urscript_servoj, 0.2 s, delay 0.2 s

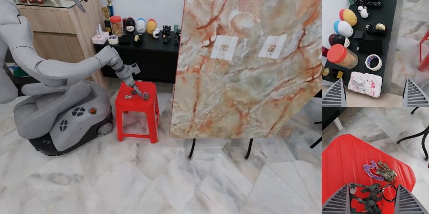R joints -57 -70 -4 -113 115 -48 -55, 471 -398 65, 41 -8 -91, -18 -98 0, 92. L joints -115 69 134 -130 -156 67 55, 442 228 468, 53 -2 -84, -50 -81 -29, 119. Camera 54 -1136 801, 45 51 -73, 78 -62 4
servoj([-0.9965, -1.2175, -0.0644, -1.9645, 2.0066, -0.8434, -0.9554]) # right
rq_move(60) # right
servoj([-2.0015, 1.1959, 2.3339, -2.2692, -2.7306, 1.1720, 0.9525]) # left
rq_move(2) # left

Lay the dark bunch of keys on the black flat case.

servoj([-0.6625, -1.1065, -0.3142, -2.0377, 1.9629, -0.9532, -1.0019]) # right
rq_move(71) # right
